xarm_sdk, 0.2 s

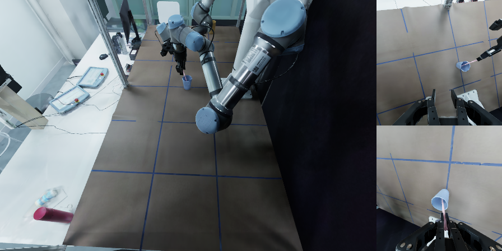R 475 -44 199, -46 27 -85, 3 -95 -31, 8. L 444 244 363, -5 -14 -99, -24 -96 15, 44. Camera 373 1119 1013, 2 -57 -82, -100 -3 -1
right.set_servo_cartesian([475.0, -43.9, 198.7, -159.8, 25.2, 10.7])
right.set_gripper_position(81)
left.set_servo_cartesian([443.7, 244.0, 363.0, 171.4, 1.0, -14.0])
left.set_gripper_position(430)

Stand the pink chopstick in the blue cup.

right.set_servo_cartesian([474.5, -46.0, 192.9, -159.9, 25.1, 10.6])
right.set_gripper_position(1)
left.set_servo_cartesian([443.7, 244.0, 362.9, 171.5, 1.0, -14.0])
left.set_gripper_position(434)
